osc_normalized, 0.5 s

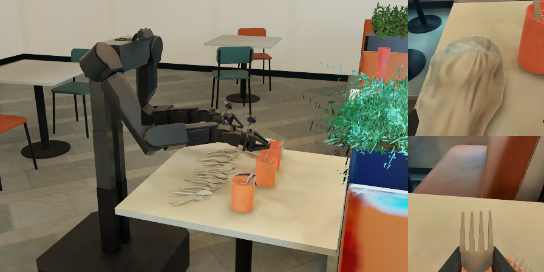R 638 -20 164, 97 14 -21, 14 -99 0, 23. L 440 251 117, 92 5 -38, 4 -100 -2, 99. Camera 1003 -1722 833, -33 88 -34, 94 35 0

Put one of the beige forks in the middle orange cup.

[-0.007, 0.002, -0.070, -0.001, -0.002, 0.004, 0.67, 0.000, 0.000, 0.000, 0.000, 0.000, 0.000, -0.98]
